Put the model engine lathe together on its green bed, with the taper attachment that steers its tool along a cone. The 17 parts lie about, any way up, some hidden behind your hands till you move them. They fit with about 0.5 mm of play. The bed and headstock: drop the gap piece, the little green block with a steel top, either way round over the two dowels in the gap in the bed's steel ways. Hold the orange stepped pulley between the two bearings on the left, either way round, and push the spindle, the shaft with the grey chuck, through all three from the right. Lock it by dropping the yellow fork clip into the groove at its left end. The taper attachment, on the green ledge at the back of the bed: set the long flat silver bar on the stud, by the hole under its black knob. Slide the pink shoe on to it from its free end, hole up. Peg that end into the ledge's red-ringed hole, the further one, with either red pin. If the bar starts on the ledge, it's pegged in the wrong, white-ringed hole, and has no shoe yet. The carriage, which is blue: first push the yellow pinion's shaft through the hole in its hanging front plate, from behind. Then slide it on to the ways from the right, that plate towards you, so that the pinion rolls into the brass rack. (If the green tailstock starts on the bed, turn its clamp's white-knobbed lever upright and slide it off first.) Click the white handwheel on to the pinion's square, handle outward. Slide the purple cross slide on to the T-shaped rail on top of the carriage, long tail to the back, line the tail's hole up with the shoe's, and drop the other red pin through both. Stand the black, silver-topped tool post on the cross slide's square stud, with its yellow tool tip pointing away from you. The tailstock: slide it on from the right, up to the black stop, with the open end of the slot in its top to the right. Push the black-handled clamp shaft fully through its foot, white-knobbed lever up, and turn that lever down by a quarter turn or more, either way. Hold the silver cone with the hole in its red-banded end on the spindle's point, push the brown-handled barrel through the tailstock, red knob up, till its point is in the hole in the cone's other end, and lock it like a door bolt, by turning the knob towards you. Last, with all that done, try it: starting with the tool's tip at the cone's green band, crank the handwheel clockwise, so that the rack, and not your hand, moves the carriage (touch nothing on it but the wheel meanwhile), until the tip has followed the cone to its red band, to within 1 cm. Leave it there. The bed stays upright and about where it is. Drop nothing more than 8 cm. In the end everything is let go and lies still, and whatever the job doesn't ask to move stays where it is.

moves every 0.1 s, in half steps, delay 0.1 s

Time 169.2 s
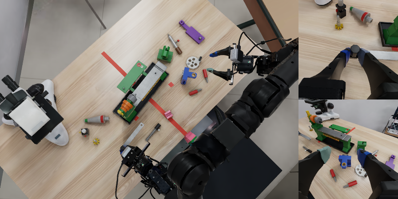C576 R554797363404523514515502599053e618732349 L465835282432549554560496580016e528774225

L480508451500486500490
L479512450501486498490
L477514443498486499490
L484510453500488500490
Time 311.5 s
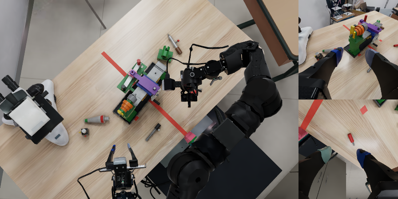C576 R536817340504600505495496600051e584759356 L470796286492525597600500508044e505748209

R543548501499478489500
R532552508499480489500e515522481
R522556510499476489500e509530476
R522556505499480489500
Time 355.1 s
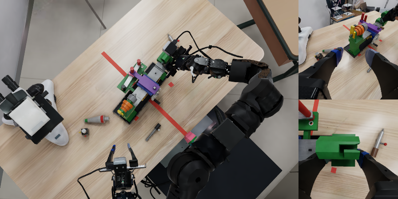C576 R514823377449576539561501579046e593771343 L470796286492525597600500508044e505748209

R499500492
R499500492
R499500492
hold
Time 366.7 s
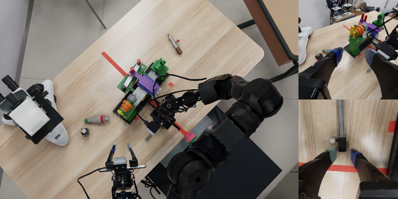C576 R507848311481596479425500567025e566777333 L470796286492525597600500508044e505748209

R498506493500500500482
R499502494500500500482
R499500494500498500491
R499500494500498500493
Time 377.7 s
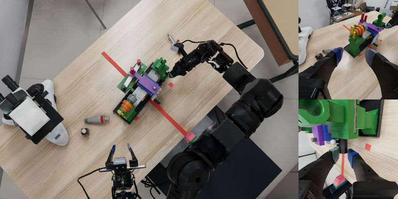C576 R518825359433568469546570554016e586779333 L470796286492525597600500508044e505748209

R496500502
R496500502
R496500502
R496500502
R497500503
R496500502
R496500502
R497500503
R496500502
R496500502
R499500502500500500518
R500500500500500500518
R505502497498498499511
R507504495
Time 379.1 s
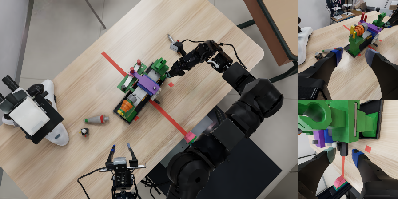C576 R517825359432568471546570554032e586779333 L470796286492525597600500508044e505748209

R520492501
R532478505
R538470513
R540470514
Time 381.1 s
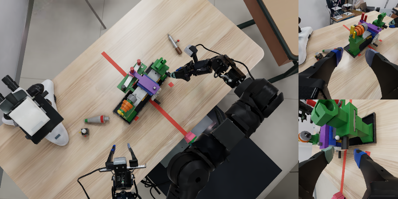C576 R521822360415553497543572555039e596781318 L470796286492525597600500508044e505748209

hold
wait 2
R489506501503500497491
R480512502503498497491
R476510501503498500494
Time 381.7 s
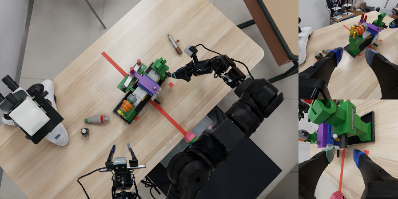C576 R521823360416555497544570556034e595781318 L470796286492525597600500508044e505748209

R480510502
R483508499
R483508499
R483510499
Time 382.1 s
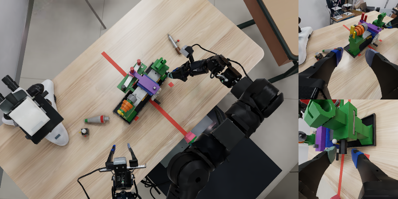C576 R518825360416555498544569557030e593781320 L470796286492525597600500508044e505748209

R483510499
R488506498
R494502498500500500477
R497502500500500500477
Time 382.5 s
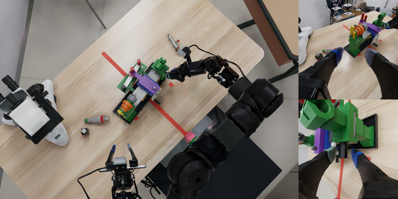C576 R516826360416555498544569557025e591782320 L470796286492525597600500508044e505748209

R497502497500500500489
R497502500500500500493
R497500500500500500493
R497500500500500500493
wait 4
R498502499512500489490
R500504500525500479490
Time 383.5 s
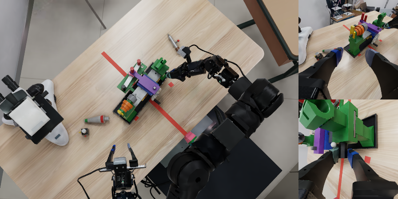C576 R516826360417556498545568559016e591782320 L470796286492525597600500508044e505748209

R503504500530502473490
R503504500530502473490
R503504500530502475490
R503504500530502475490
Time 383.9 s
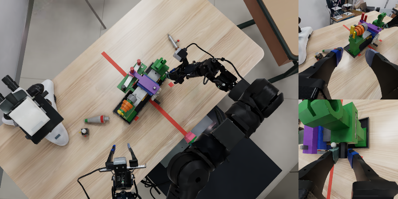C576 R516826361430570513555542572016e592782318 L470796286492525597600500508044e505748209

R501504498531502474490
R503504500531502474490
R501504498530500475490
R501504498530500475490
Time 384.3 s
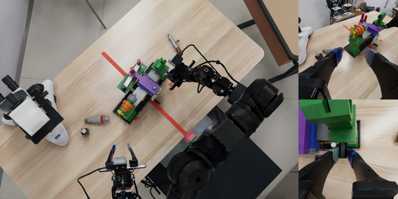C576 R516826361442576528561518578016e592782316 L470796286492525597600500508044e505748209

R503504500528500474490
R501504498527500476490
R501502498527500476490
R503504500528500474490
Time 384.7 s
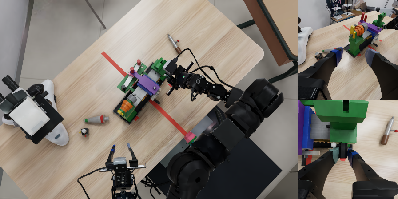C576 R517826361457577548561486578016e589783316 L470796286492525597600500508044e505748209

R503504500530500475490
R503504500530500475490
R503504500530500473490
R503504500528500474490
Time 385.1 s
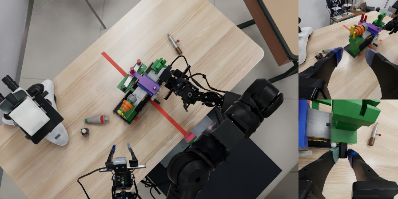C576 R517826362470570565556458572016e585783315 L470796286492525597600500508044e505748209

R502504501528502474490
R504504501528502474490
R503504503528500474490
R502502501528500474490
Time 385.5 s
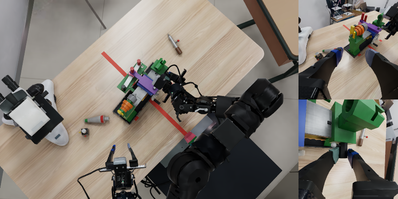C576 R517826362480560577548437561016e580784314 L470796286492525597600500508044e505748209

R504502501528502474490
R503502503528502474490
R503502503531502474490
R503502503531502474490
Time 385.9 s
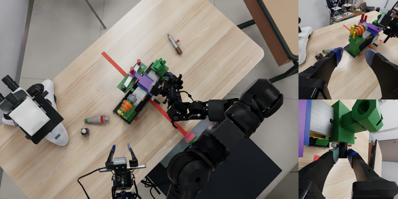C576 R517825362489544589535418545016e574784313 L470796286492525597600500508044e505748209

R503504503515500484490
R502504501502502494490
R503502503
R505504504
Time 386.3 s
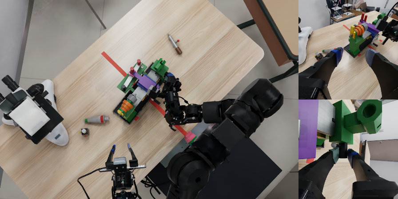C576 R517825362493535593528411536016e569783313 L470796286492525597600500508044e505748209

R505504504
R505502504
R503502503
R502502501
R502502501
hold
R503502500
R502502501
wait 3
R502502501500500500518
R500500500500500500518
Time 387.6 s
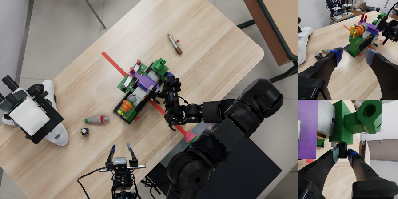C576 R517825362493535593527411536019e569783313 L470796286492525597600500508044e505748209

R500498500500500500513
hold
R503492480
R504484463
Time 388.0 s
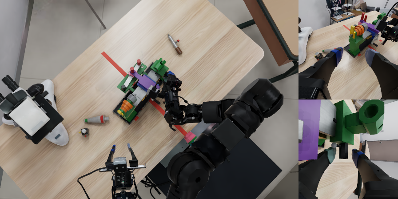C576 R517825362494535593527410535032e569783312 L470796286492525597600500508044e505748209

R502478450497502503518
R499476450496502505518
R497446475487510513510
R500420500479518519500
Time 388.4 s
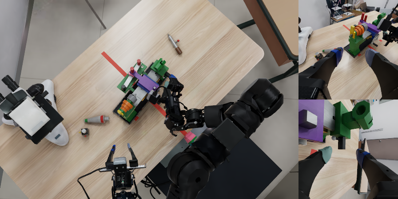C576 R518819354496539592528412538049e572783310 L470796286492525597600500508044e505748209

R522422523477520528500
R555444531476522527500
R573484533477522522500e554502490
R572508532480520522500e554498487
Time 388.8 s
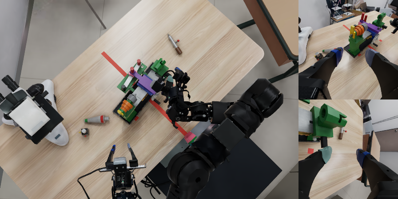C576 R524807360499552585549426546049e578784310 L470796286492525597600500508044e505748209

R556518519486514514500
R551522523487514516500
R549534529481516521500
R546526526489514514500
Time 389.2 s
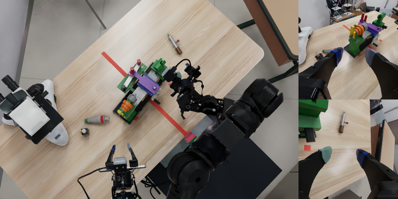C576 R532812364499562578560438550049e585784310 L470796286492525597600500508044e505748209

R536528532489512514500
R532544533482514519500
R534532535489514514500
R525536536486512512500
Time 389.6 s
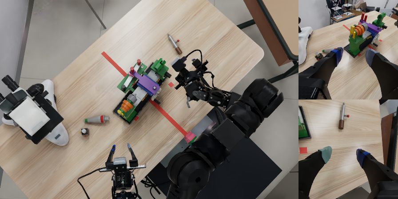C576 R538819371497570572571451550049e589783312 L470796286492525597600500508044e505748209

R515548543479510519500e492502509
R514534540487510513500e491502505
R506532538484512513500
R487544541477508520500
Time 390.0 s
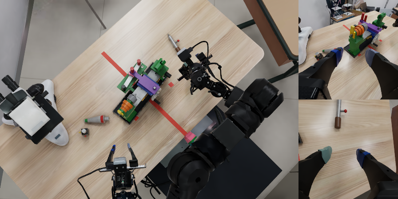C576 R541827378494577563579465551049e589783314 L470796286492525597600500508044e505748209

R496530540486508514500
R491524539487508510500
R480528535482506513500
R481524539484506513500
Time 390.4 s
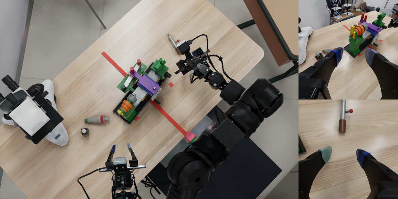C576 R537835385486585551584483552049e584783320 L470796286492525597600500508044e505748209

R490510525491504508500
R493508518492504507500
R489510517492504507500
R491512518492504507500
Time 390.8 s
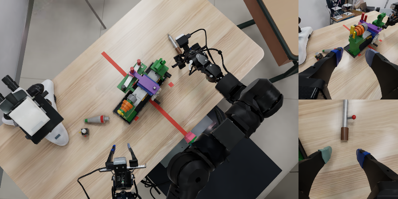C576 R534838389481587546586492551049e579782325 L470796286492525597600500508044e505748209

R490508515493504505500
R494508513493504502500
R494508511495502503500
R494506511495502503500
